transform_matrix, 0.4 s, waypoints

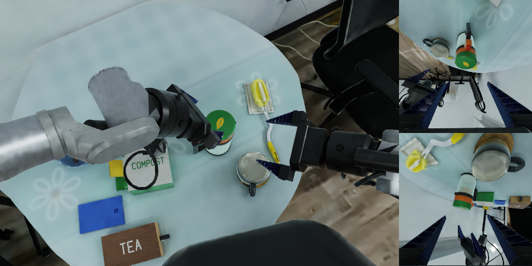R 357 -216 192, 52 60 -61, -85 47 -25, 103. L 429 -78 253, 22 -50 -84, 92 39 1, 103. Camera 148 7 867, 37 -9 -92, -23 -97 0
right matrix: -0.133 -0.846 0.517 0.357 -0.648 0.469 0.600 -0.216 -0.750 -0.255 -0.610 0.192; gripper: 0.103
left matrix: -0.321 0.922 0.218 0.429 0.772 0.388 -0.504 -0.078 -0.549 0.007 -0.836 0.253; gripper: 0.103

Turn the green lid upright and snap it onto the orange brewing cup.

done
